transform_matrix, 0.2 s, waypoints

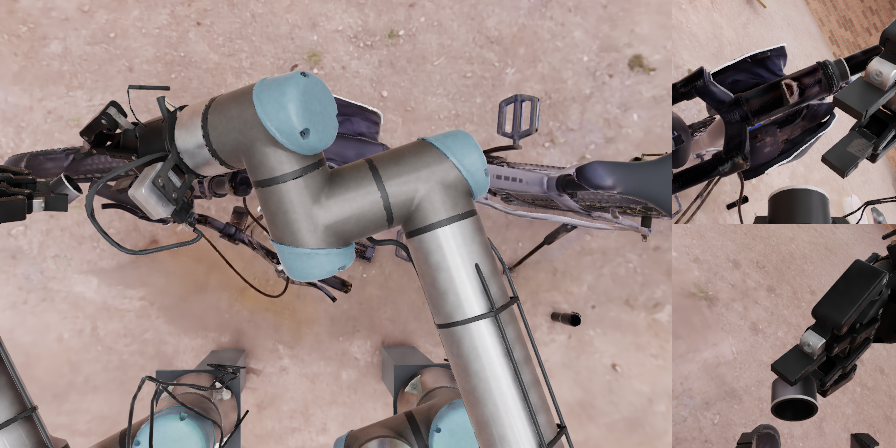R 404 263 898, -7 79 -61, 64 51 58, 54. L 375 328 865, -2 -93 -37, -47 -31 82, 34. Camera 299 21 1610, 5 -5 -100, -1 -100 5
right matrix: -0.767 0.637 -0.074 0.404 0.348 0.510 0.787 0.263 0.539 0.578 -0.613 0.898; gripper: 0.054
left matrix: 0.880 -0.475 -0.024 0.375 -0.194 -0.313 -0.930 0.328 0.434 0.823 -0.367 0.865; gripper: 0.034

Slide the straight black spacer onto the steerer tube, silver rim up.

right matrix: -0.767 0.638 -0.072 0.405 0.349 0.509 0.786 0.263 0.539 0.578 -0.613 0.898
left matrix: 0.876 -0.482 -0.022 0.375 -0.194 -0.309 -0.931 0.327 0.442 0.820 -0.364 0.869; gripper: 0.000
